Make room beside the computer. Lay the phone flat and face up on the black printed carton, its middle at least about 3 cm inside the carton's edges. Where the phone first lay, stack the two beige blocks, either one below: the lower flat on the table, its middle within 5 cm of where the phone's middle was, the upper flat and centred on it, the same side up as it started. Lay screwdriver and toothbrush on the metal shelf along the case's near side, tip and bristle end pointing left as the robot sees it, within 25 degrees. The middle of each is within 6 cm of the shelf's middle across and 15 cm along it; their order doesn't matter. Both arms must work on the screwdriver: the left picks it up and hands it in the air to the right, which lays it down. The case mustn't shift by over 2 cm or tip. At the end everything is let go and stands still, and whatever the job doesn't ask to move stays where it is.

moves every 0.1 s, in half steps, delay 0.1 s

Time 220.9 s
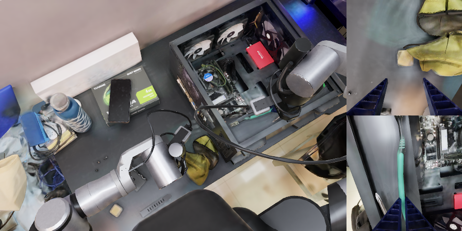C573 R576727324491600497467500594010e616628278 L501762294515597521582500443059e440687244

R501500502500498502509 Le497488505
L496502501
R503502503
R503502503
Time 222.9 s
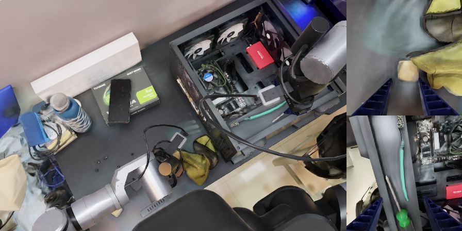C573 R577707324491600496466500594074e620633274 L503774298524591535582500443044e436694237

R497490503501500502521 L504506499500502500460
R498500500500500502506 L502502499498500500468
L502502499498500500468
L502502499500500500468
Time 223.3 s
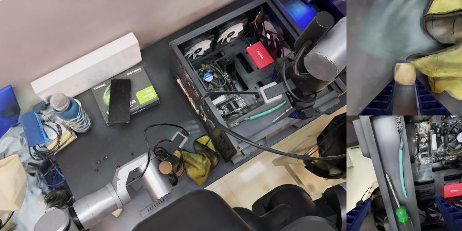C573 R576705325490599497466499594102e620633274 L503775298524591535582500443032e437694237

hold
L480488497
L457474500
L455456508
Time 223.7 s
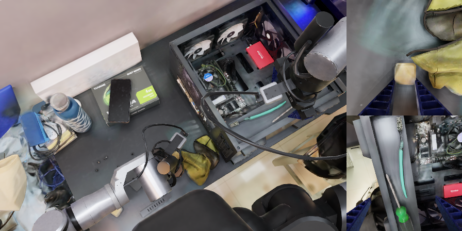C573 R576705325490599497466499594102e620633274 L499773297524591534582499443032e434693237

L473446508
L490464506
L496486507
L501496502
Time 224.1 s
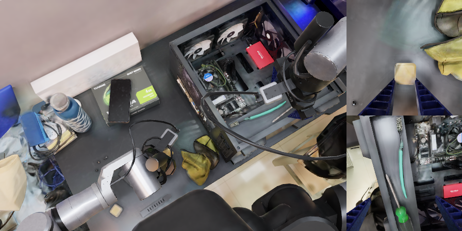C573 R576705325490599497466499594102e620633274 L496767298524591534582500443032e429689236

L499496504
L499496504
L499496504
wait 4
L482500481
L464498461
L442500431
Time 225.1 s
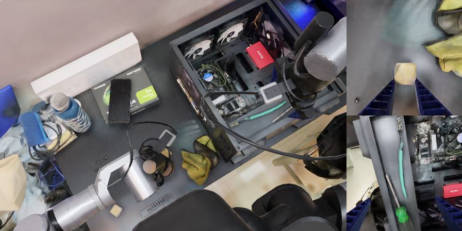C573 R576705325490599497466499594102e620633274 L491766295524590535582500443032e424688232

L430500414
L424502404
L426498405
L424498402
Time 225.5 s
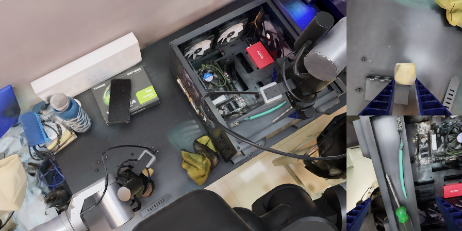C573 R576705325490599497466499594102e620633274 L475765277524590535582500443032e410684215

L424498404e448468387
L424500404e457460385
L423498406
L439514426
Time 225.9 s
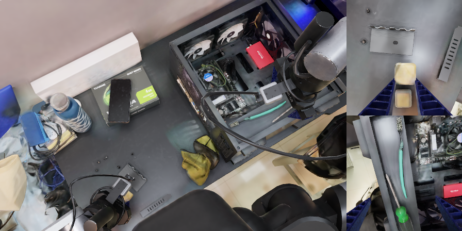C573 R576705325490599497466499594102e620633274 L457765258524590535582501442032e400677195

L459532445
L480538471
L493536488
L503520497498498500518
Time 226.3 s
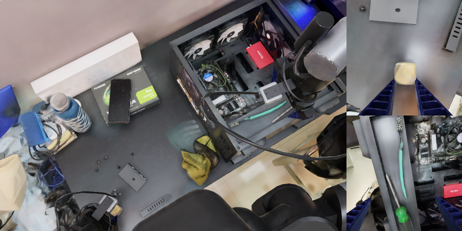C573 R576705325490599497466499594102e620633274 L452771252524590535582500443032e398673186

L503508495498498500518
L503504497500498500515
L502502499
L504502499
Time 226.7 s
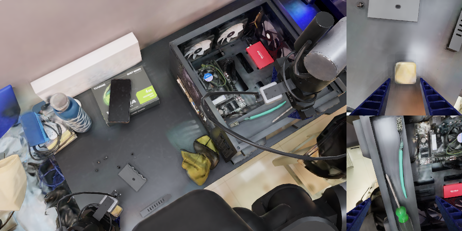C573 R576705325490599497466499594102e620633274 L452772252523591535582501443049e399674186

L504502499
hold
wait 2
L496480493
L491460486
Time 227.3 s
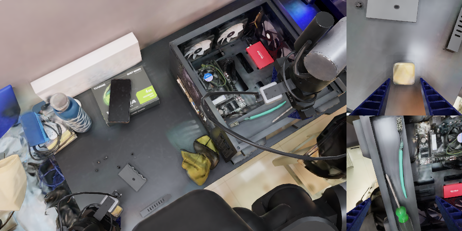C573 R576705325490599497466499594102e620633274 L452771251524591535583500444049e399673185

L487432487500500500540
L490414490500502500540
L493426496502502500539
L496446499502502500519
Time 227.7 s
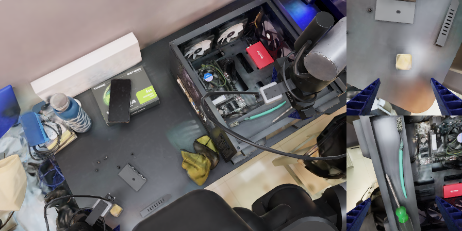C573 R576705325490599497466499594102e620633274 L450758248524591534583499444090e396663182

L498472500502502500507
L500490502
hold
hold
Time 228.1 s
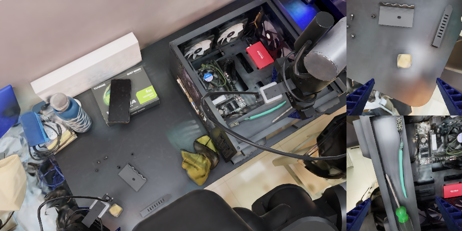C573 R576705325490599497466499594102e620633274 L450753248524591535582500443102e396658181

hold
hold
hold
hold
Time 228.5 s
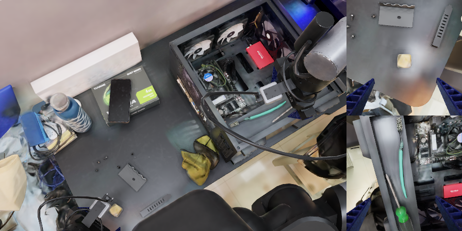C573 R576705325490599497466499594102e620633274 L450753248524591535582500443102e396658181

hold
hold
hold
hold
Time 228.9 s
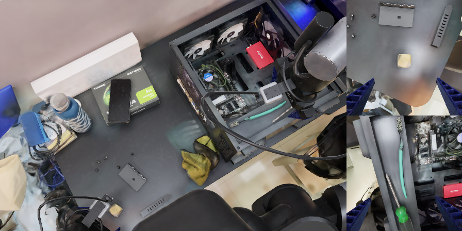C573 R576705325490599497466499594102e620633274 L450753248524591535582500443102e396658181

hold
hold
hold
hold
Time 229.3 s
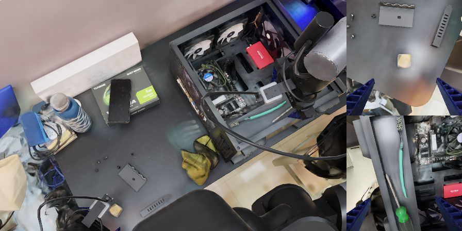C573 R576705325490599497466499594102e620633274 L450753248524591535582500443102e396658181

done
